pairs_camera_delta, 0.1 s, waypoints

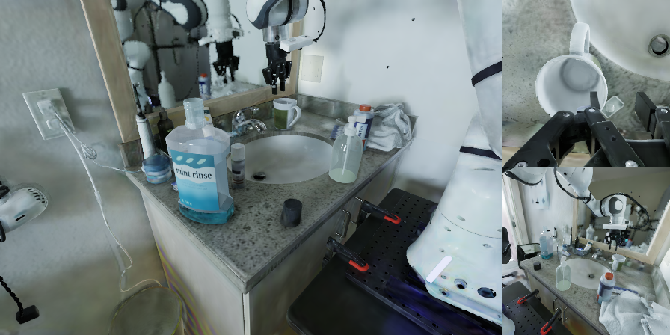R 104 -295 929, 12 82 56, -71 46 -53, 41. Camera 379, -1 -87 -50

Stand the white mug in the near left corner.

position x=-3 y=-2 z=+12 rotation rx=+0.2 ry=-0.4 rz=+1.6 grip=-1
